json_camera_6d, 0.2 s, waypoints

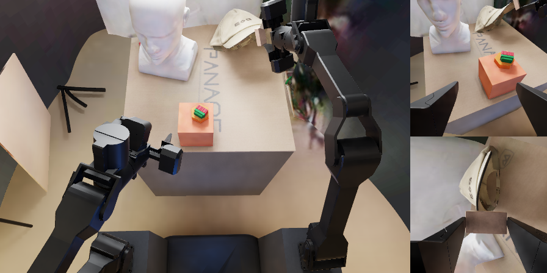R 173 -295 801, -32 -39 86, 29 83 48, 46. L -118 -9 651, 31 -50 81, 93 33 -16, 68. Camera 785, -1 -41 -91
{"right": {"position": [0.173, -0.295, 0.801], "rotation": [0.903, -0.403, 0.149, 0.289, 0.826, 0.483], "gripper": 0.046}, "left": {"position": [-0.118, -0.009, 0.651], "rotation": [0.190, -0.802, -0.566, 0.931, 0.331, -0.157], "gripper": 0.068}}

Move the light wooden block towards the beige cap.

{"right": {"position": [0.170, -0.282, 0.798], "rotation": [0.919, -0.369, 0.142, 0.264, 0.840, 0.474], "gripper": 0.000}, "left": {"position": [-0.118, -0.009, 0.651], "rotation": [0.190, -0.802, -0.566, 0.931, 0.331, -0.156], "gripper": 0.070}}
